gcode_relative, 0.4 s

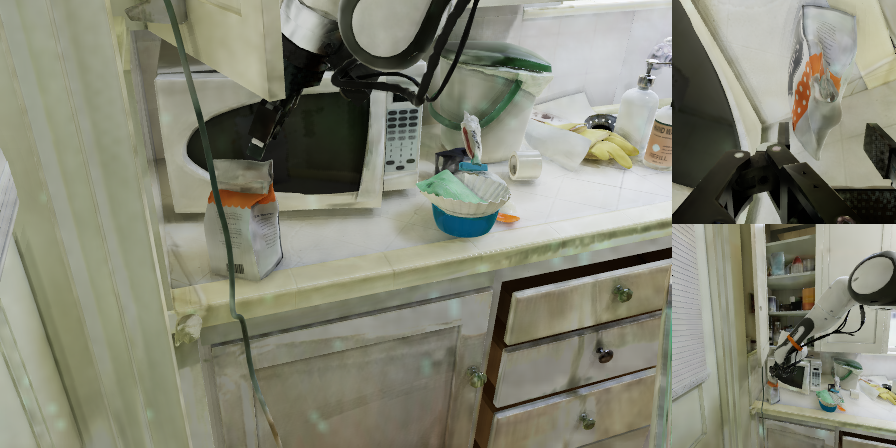R 641 62 212, 45 3 -89, -24 96 -10, 57. Camera 178 677 520, 43 -75 -50, -87 -49 0

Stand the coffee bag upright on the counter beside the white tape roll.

G91 G1 X1.4 Y0.0 Z-2.4 A0.0 B0.0 C0.0 S57.6
